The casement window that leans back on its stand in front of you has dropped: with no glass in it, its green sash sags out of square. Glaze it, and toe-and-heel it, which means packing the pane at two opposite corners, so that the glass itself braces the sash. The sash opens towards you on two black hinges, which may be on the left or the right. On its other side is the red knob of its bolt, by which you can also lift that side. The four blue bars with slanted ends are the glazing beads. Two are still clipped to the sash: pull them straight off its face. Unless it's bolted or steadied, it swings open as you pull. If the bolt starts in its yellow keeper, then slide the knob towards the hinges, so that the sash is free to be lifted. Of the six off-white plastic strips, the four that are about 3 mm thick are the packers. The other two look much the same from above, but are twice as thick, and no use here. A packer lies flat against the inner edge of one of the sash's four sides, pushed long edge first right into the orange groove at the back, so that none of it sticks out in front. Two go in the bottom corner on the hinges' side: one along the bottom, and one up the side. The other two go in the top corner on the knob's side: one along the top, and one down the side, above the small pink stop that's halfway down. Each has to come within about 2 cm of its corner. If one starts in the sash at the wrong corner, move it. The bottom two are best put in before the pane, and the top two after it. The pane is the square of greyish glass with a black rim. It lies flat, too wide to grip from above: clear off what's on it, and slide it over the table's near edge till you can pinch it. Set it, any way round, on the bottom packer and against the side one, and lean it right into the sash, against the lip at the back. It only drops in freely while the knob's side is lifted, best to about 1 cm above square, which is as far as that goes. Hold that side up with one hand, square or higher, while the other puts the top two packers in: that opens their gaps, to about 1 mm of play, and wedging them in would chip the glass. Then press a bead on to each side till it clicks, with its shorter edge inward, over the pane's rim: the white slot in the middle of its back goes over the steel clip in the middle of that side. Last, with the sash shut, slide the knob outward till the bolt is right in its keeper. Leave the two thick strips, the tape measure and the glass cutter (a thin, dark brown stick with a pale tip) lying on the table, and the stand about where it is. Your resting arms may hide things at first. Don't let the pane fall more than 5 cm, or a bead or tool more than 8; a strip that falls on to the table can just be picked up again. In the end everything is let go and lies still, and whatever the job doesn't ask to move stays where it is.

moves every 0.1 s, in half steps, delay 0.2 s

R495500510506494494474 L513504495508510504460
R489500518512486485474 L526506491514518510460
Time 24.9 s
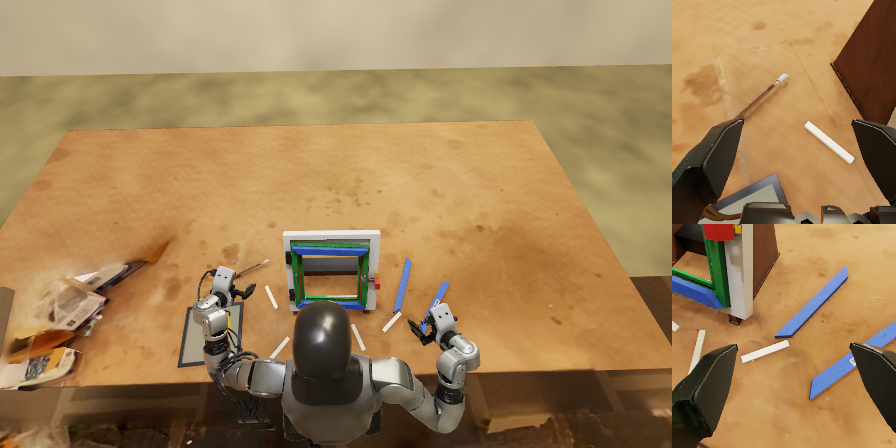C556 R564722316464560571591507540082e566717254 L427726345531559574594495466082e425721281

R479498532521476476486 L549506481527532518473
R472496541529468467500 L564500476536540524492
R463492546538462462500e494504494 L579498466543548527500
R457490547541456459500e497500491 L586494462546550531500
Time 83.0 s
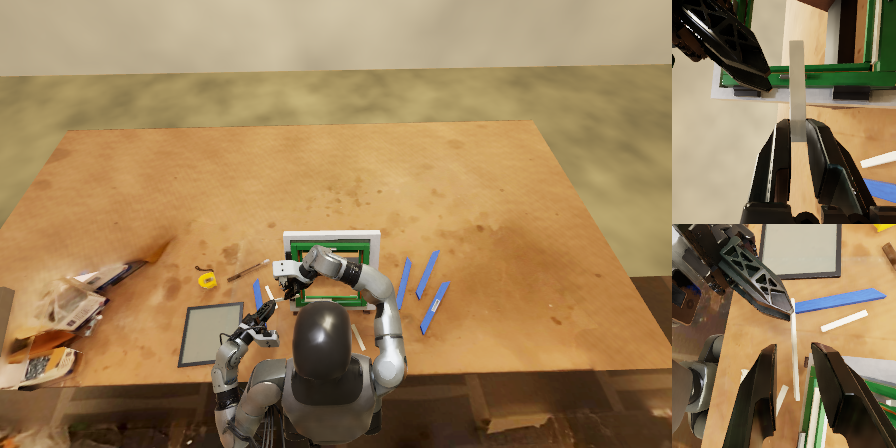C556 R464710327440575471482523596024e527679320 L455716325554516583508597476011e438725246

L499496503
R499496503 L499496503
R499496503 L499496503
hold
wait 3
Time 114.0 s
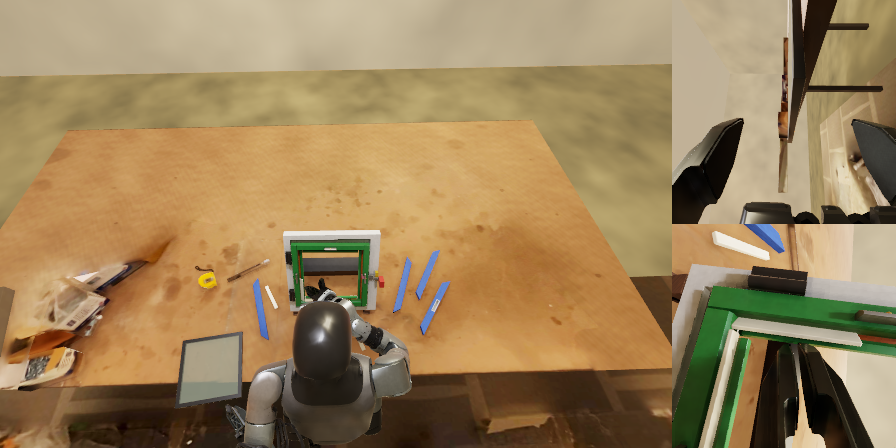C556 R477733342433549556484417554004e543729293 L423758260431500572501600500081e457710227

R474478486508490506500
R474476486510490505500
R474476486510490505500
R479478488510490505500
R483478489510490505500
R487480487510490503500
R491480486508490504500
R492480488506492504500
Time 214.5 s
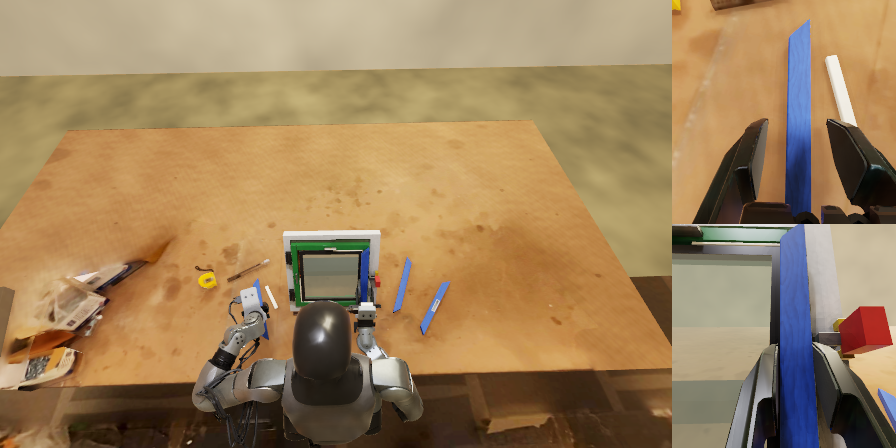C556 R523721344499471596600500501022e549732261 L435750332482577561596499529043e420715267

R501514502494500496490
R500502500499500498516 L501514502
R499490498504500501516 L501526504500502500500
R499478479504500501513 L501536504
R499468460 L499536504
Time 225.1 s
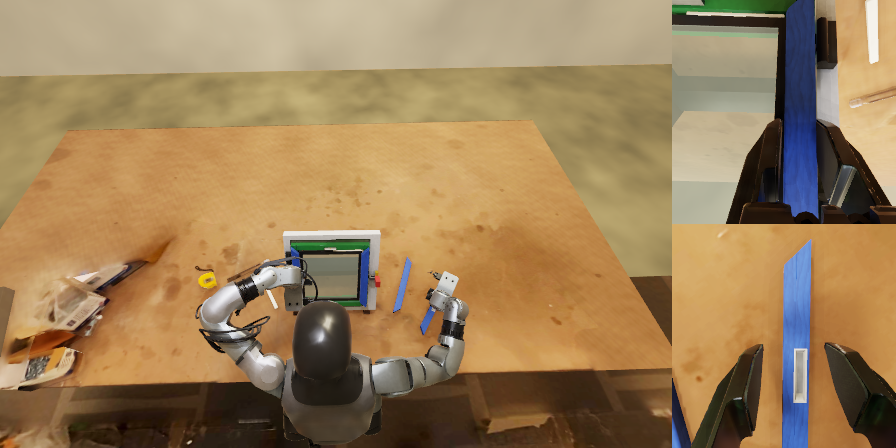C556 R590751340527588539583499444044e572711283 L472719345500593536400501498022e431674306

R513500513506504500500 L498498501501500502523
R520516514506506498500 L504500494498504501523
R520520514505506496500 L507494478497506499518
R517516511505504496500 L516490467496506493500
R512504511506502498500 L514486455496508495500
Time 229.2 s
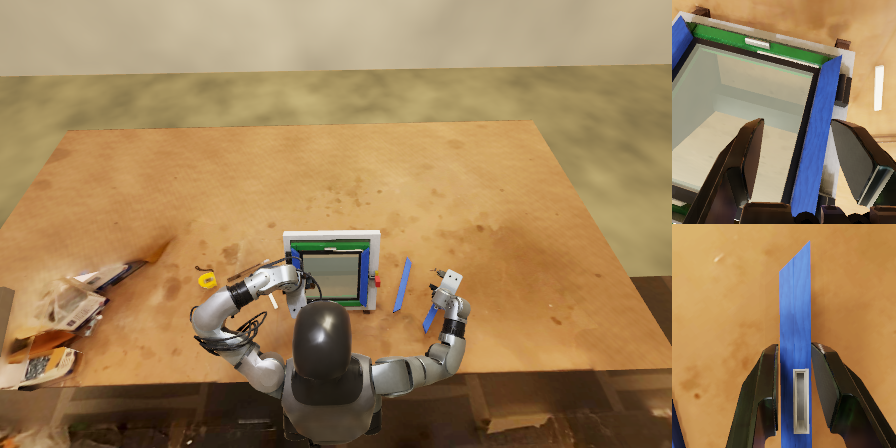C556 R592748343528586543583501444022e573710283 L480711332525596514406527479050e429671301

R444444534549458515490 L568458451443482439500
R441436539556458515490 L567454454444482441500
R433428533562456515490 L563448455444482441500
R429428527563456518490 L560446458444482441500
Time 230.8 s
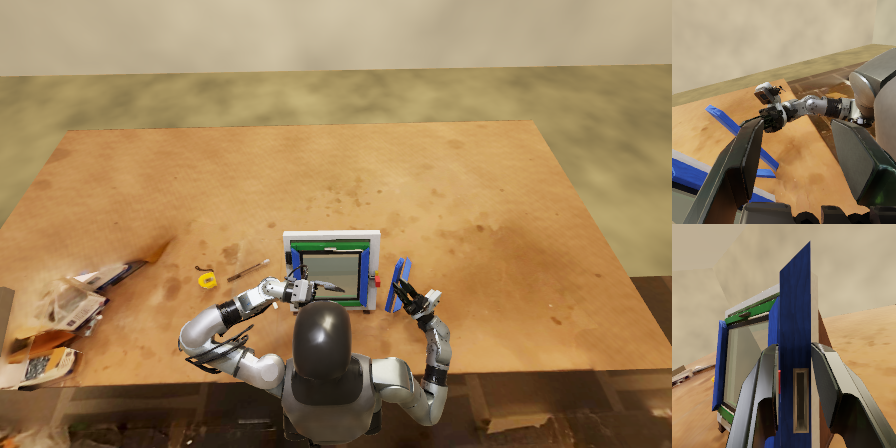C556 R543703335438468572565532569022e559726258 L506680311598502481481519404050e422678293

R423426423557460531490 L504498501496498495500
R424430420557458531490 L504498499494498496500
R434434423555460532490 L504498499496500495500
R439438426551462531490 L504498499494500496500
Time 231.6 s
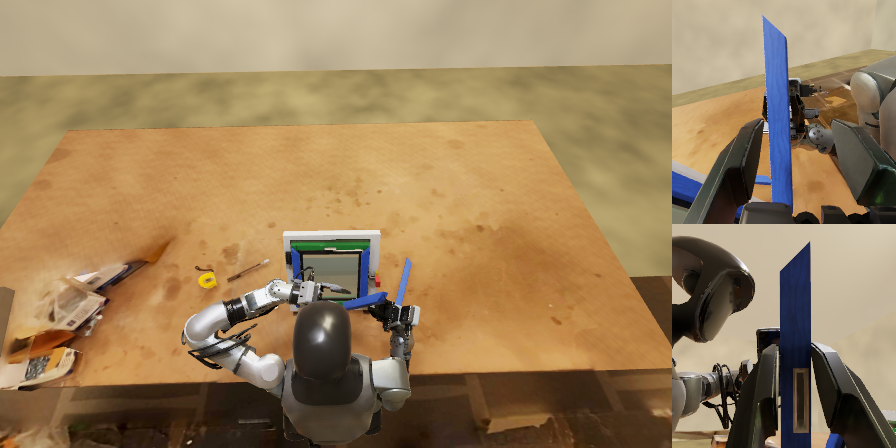C556 R521678310444417500522485596022e540735267 L509681310598500481481518403050e423678296

R493498492501494504490 L504498499494500496500
R496498495 L502498499496500495500
R496498495
R497498497
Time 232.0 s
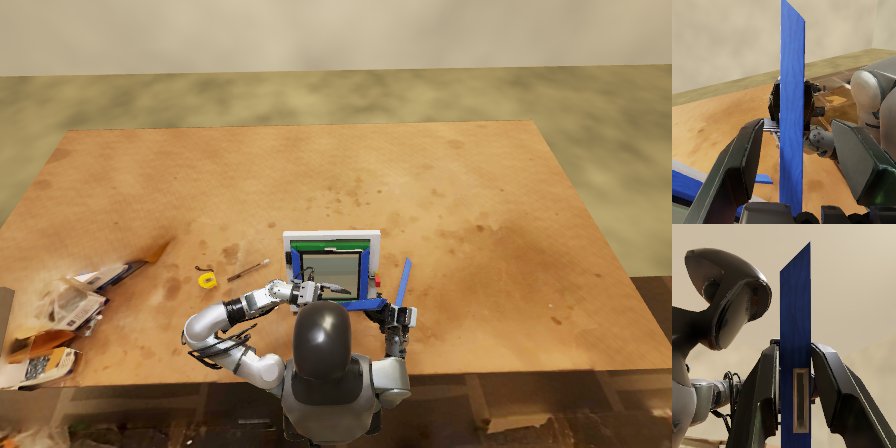C556 R519676308445416496519482597022e538736268 L509681310598501482482517403050e423678296

R496498495
R496500495
R495500498
R497500497
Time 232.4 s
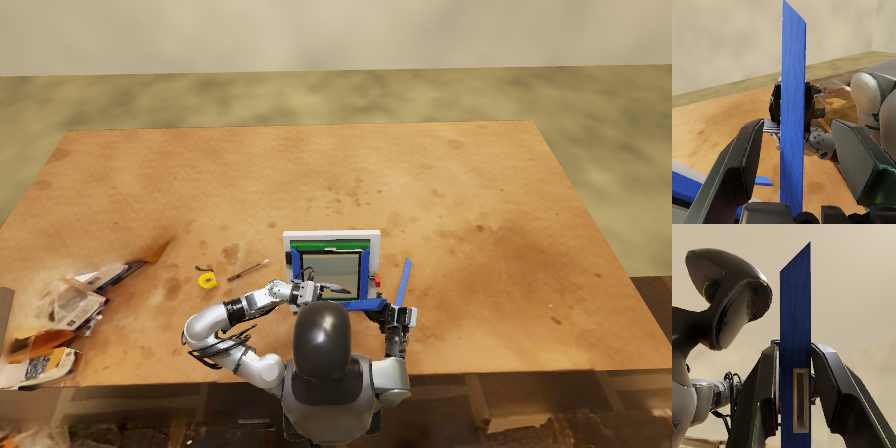C556 R519676308445416495519482596022e538736268 L509681310598499482482517403050e423678296

R497500497
R497498497
R497498497
R497498497
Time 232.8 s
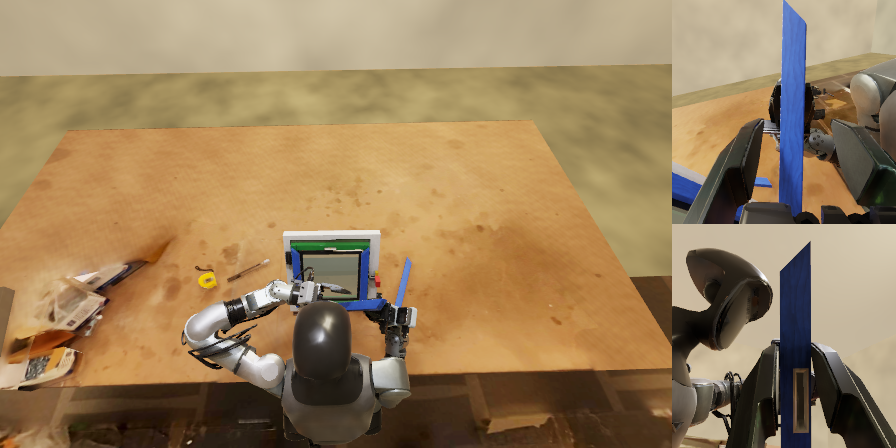C556 R519676308445416495519482596022e538736268 L509681310598499481482517403050e424678298

R495500498 L513508500
R494500496 L525516500497500497500
R497500497 L531522498
L532522500501500496500
L519514500
L507504502
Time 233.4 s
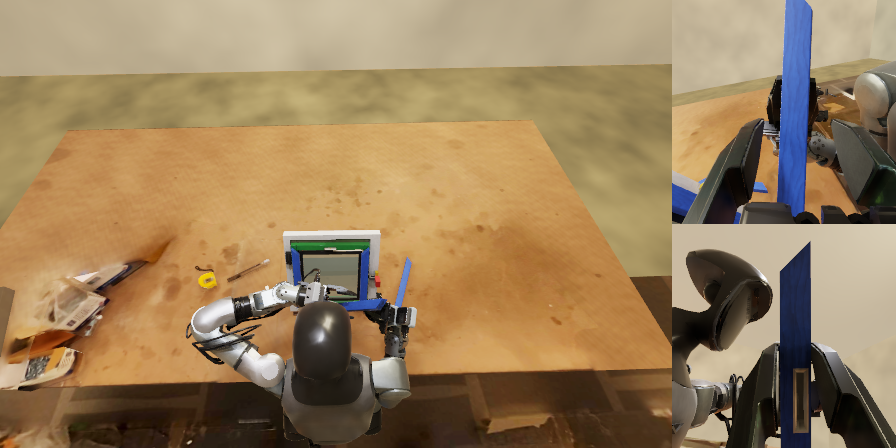C556 R519676308446416495519482597021e538736268 L513684310598497481482514403050e426679301

L499498504
hold
hold
hold
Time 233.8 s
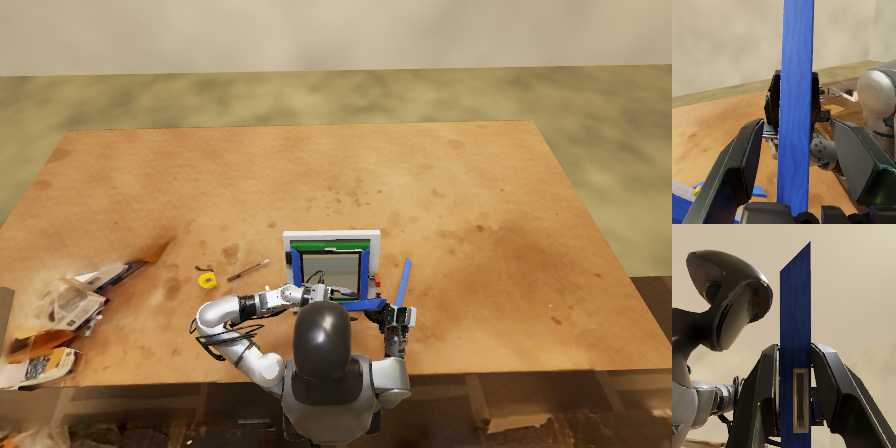C556 R519676308446416495518482597021e538736268 L515685310598495481482514403050e427680303

hold
hold
L498500501502500499460
L500500500500500500460
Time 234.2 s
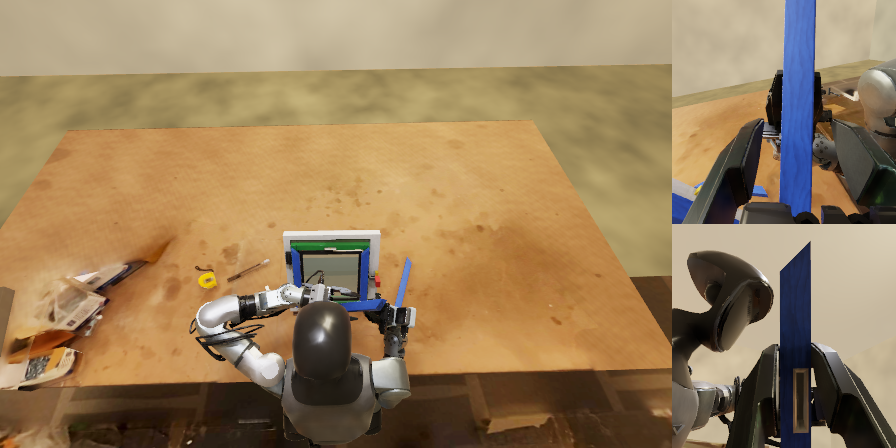C556 R519676308447416495518482597021e538736268 L515685310598496481482515403050e427680303

L500500500500500500465
L500500500500500500479
L499500498500502500479
L499500498500502500479
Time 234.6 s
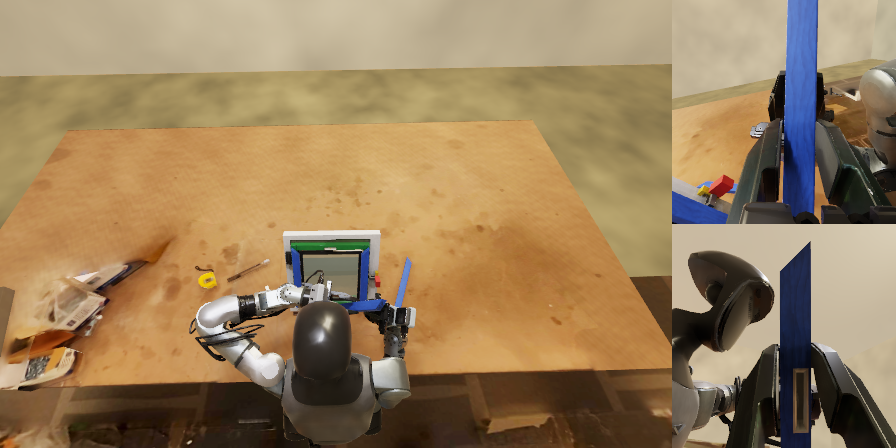C556 R519676308447416494518482597021e538736268 L515685310598495482482515403022e427680303

hold
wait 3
R500500500500500500529
R500500500500500500529
R500500500500500500523
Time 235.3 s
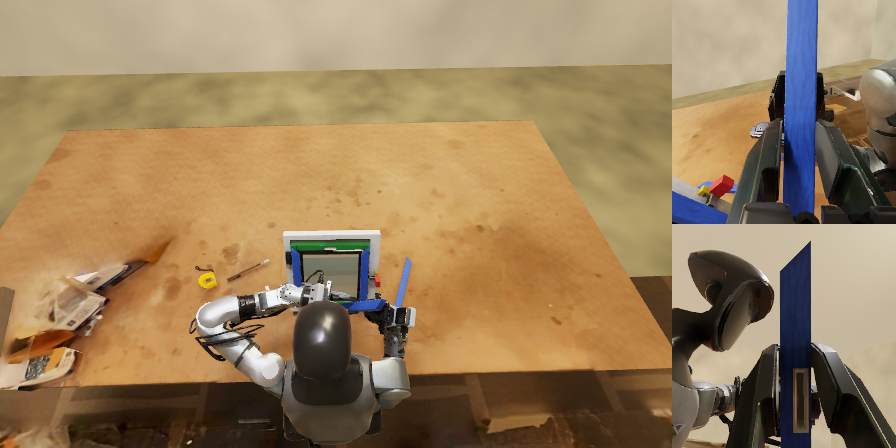C556 R519676308446416495518482597024e538736268 L515685310598496481482516403022e427680303

R500500500500500500505
hold
hold
hold
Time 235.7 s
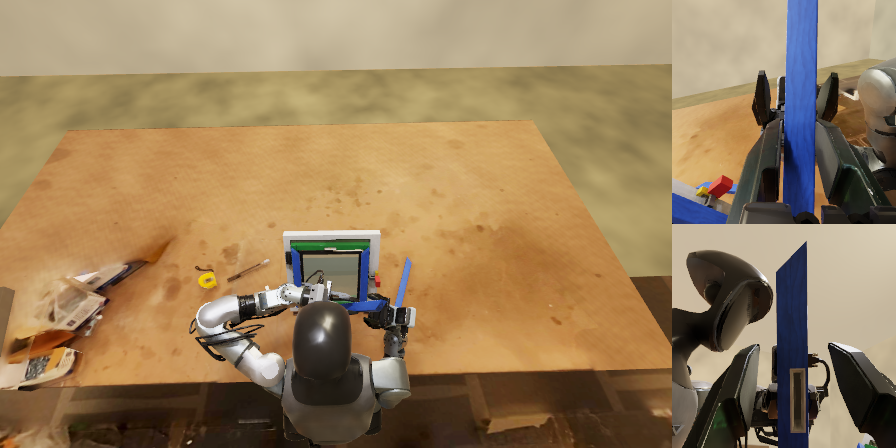C556 R519676308447416495518483597049e538735268 L515685310598496481481515403022e427680303

R516510497
R532518495
R544524506492504496500
R546526518485510493500
R543532538468520486500
R542538555456526481500
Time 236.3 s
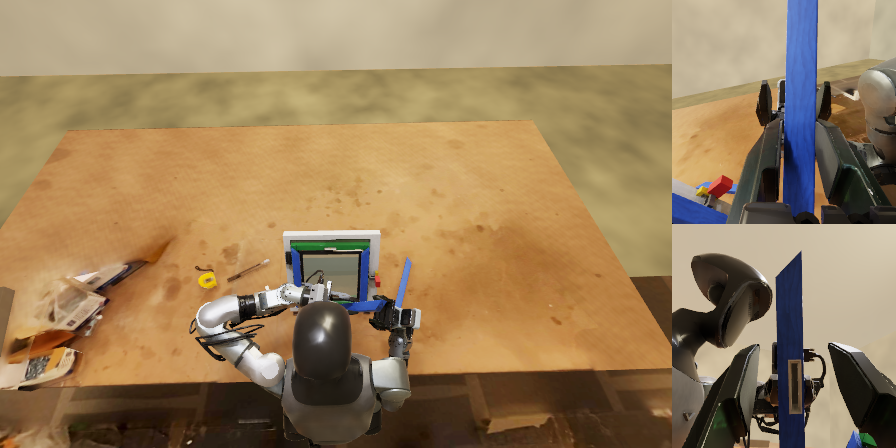C556 R523680308444417498519485597049e541735266 L515685310598496481481515403022e427680303

R544544567448532478500 L499504511506494506490
R545548571445536476500 L498508520513488513490
R548554572444540477500 L495512535523478524490
R550560572443540475500 L492514549529472530490
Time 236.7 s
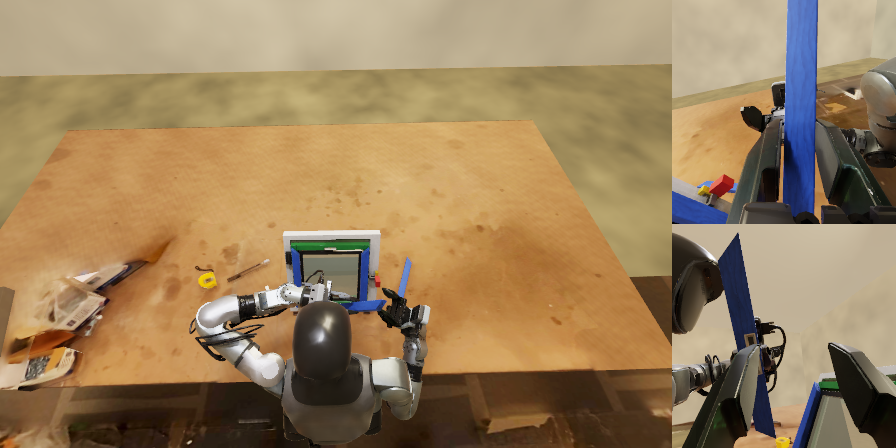C556 R531688319437430534536512592049e549732260 L515686311599499483483518403022e427679302

R552564571443542475500 L487518560538466536490
R554568570442542473500 L482520565539462540490
R554572566444542473500 L475520570541458541490
R555574562444542473500 L471518571541456541490
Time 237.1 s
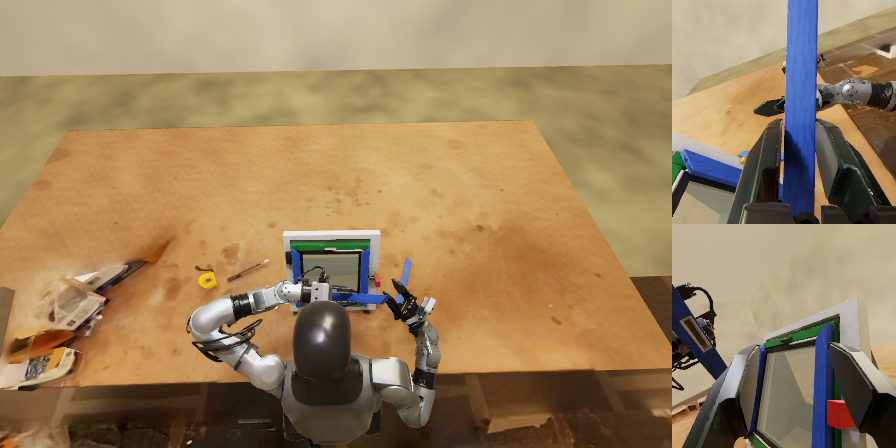C556 R538698331440455566558533575049e554728257 L514687318598517499493534406022e426675300

R556580559444544473500 L467518570542456543490
R557582555446544472500 L463516572542458543490
R554586551448544471500 L459514573542458543490
R550590546445542470500 L454512577542456543490
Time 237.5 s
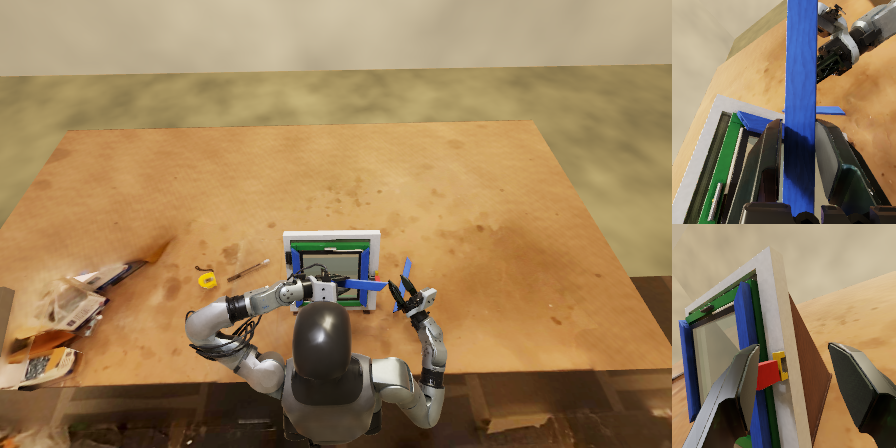C556 R547712342456491589579543543049e559725257 L509690329588537530504557418022e427670297

R547590539445542470500 L453512578540456541490
R547592533445542468500 L449514581539456540490
R544590525447542468500 L455510572534462533490
R540588518447540468500 L459506567531468528490
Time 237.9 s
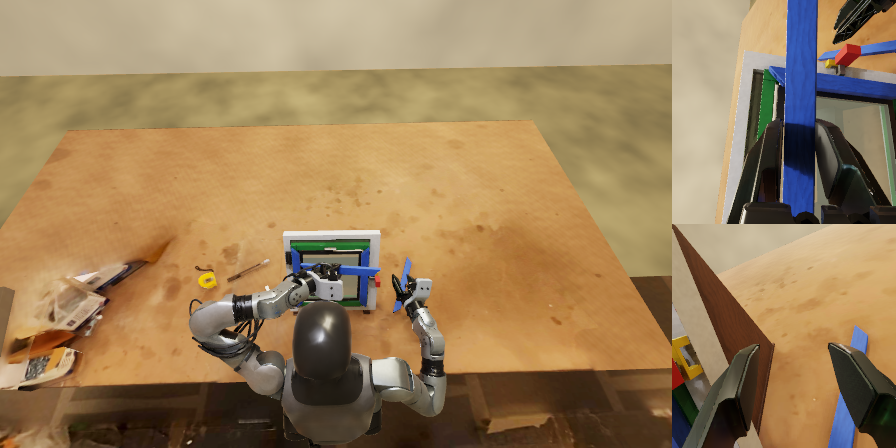C556 R554728350481527594593536508049e562725264 L503692341567546559503577436022e432664299

R537582510450536471500 L471506558518480515490
R535576505452534472500 L482508553511488507490
R530560500460528476500e471512557 L489502536506494500490
R523546499468524479500e470510548 L496496518
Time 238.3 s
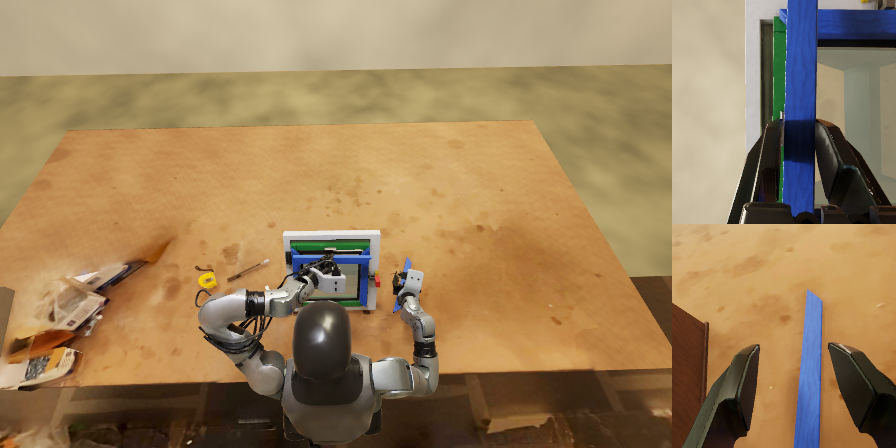C556 R560742355510556583596515478049e561726276 L498695350551546573500585447022e436662302

R521526495480516486500 L495492510
R518508496490508491500 L495494510
R511496501 L494494508
R508492504 L494494508
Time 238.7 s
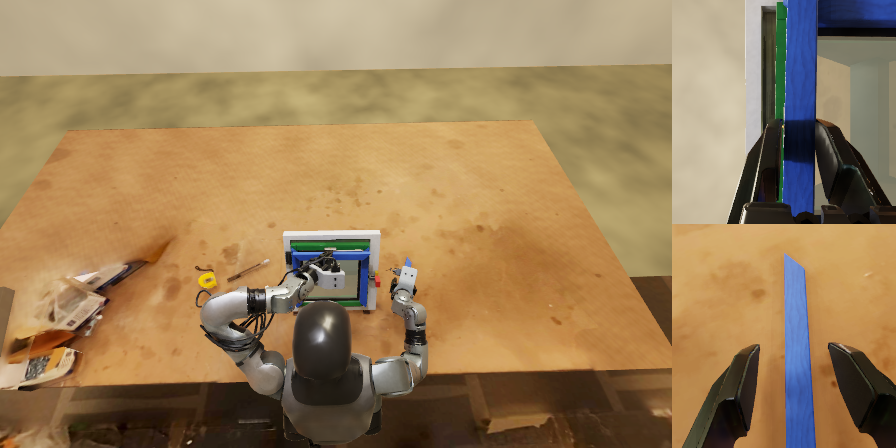C556 R562750354524568570594502466049e557728283 L498695352550545574500586448022e437663303

R506492504 L494494508
R506492504 L494494508
R506492504 L496494508
R506492504 L496494508
R506492504 L494494508
R506492504 L494494508
R506492504 L496494508
R506494504 L494494508
R507494502 L494494508
R508494504 L496494508
R508492504 L496494508
R507494502 L494494508
R508492504 L494494508
R508492504 L496494508
R507492502 L496494508
R508492504 L494492515
R506492504 L492490520
R506492504 L493494523
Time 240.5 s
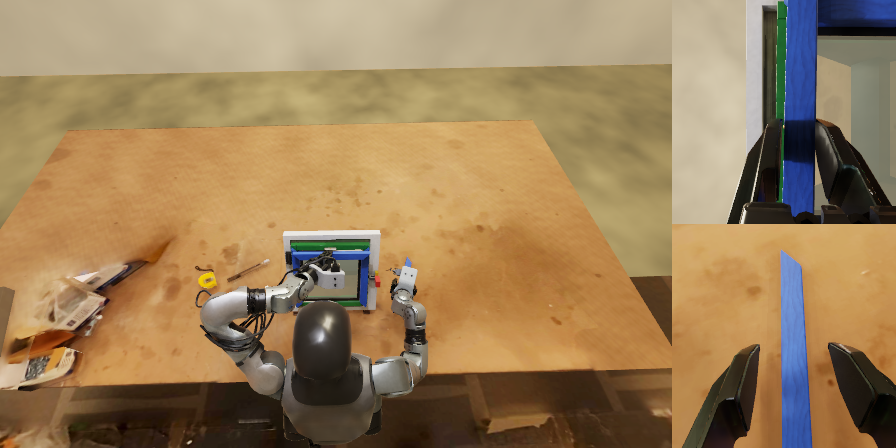C556 R562751354525568569594500465049e557728283 L498695352550545574500586448022e437663303

R507492502 L494498525
R507494502 L494500521
R507494502 L496502514
R507492502 L494504515
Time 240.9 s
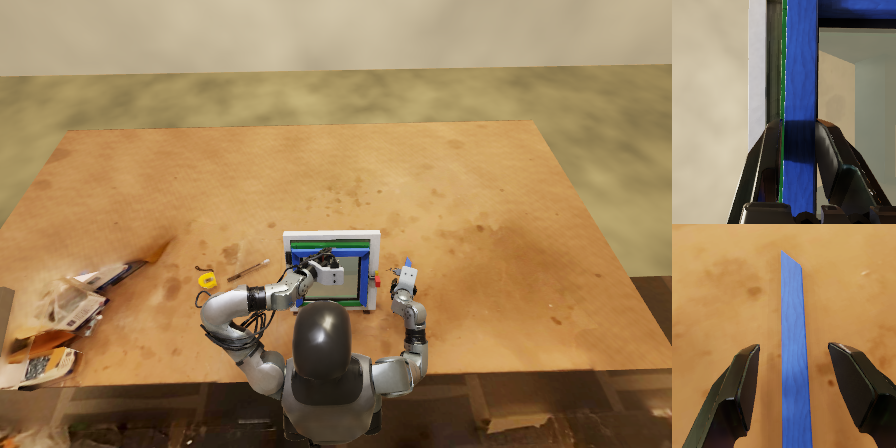C556 R562750354525568569594500465049e557728283 L497696355550545574501586448022e437664304

R508492504 L491504518503496501490
R508492504 L486508522501492504490
R506492504 L479514524499490504490
R508492504 L479514520498490505490
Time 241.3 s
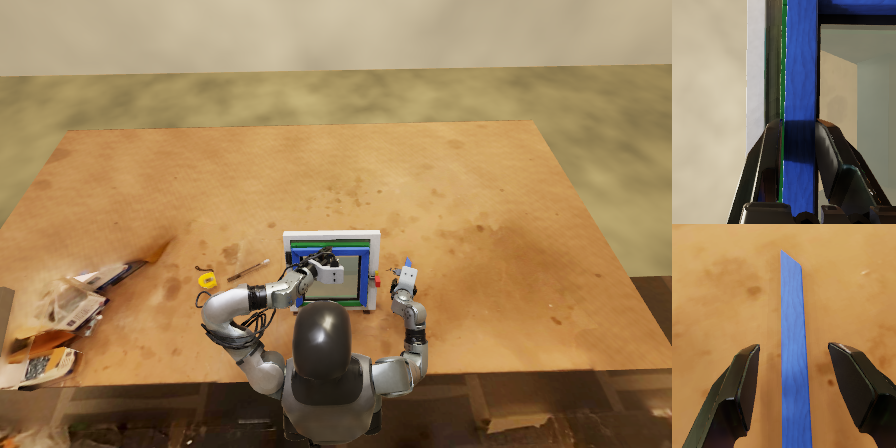C556 R562751354525568569594500465049e557728283 L497696357550544575501586449022e437665304

R507492502 L481512517498492505490
R507494502 L482512517499492504490
R507494502 L484510516499492504490
R507494502 L484510516499492504490
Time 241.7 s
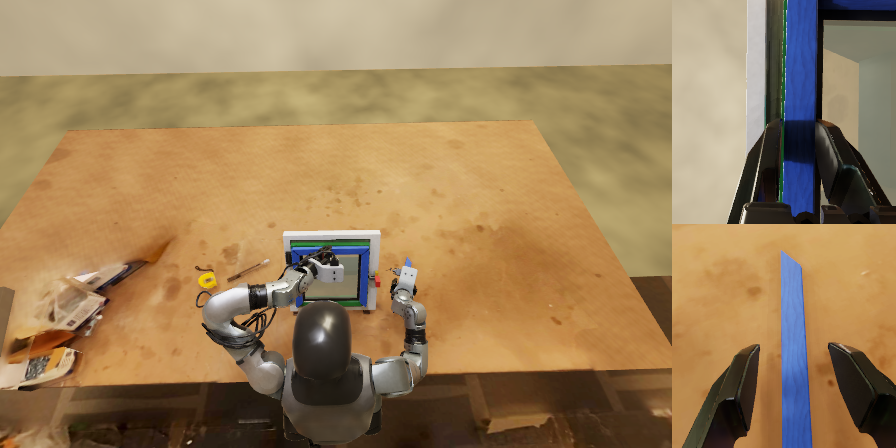C556 R562750354525568569594500465049e557728283 L497697357550544574501586448022e437665304

R507492502 L484510514499492504490
R508492504 L484510514499492504490
R505494502 L484510514499492504490
R505494502 L484510514499492504490
R505494502 L484510514499492504490
R505494502 L482510517499492504490
R505494502 L482510515499492504490
R505494502 L484510514499492504490
R505494502 L484512516499492504490
R505494502 L483514518499492504490
R505494502 L483512518499492504490
R505494502 L483512518499492504490
R503496503 L485512518499492504490
L485512518499492504490
L485512518499492504490
